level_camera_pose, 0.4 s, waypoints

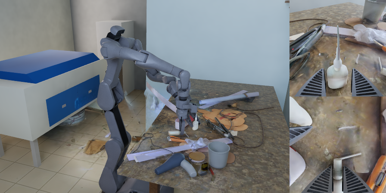R 250 826 1555, 0 100 -1, 9 -1 -100, 21. L 359 806 1642, 44 61 -65, -83 0 -56, 60. Base. Camera 848, 0 34 94, 100 0 0
R563707639500600499509499400021 L590702660544561435417500444060 B500500500

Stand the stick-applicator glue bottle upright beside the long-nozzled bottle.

R564706639500600501509501400009 L590701660544562435417499444062 B500499500
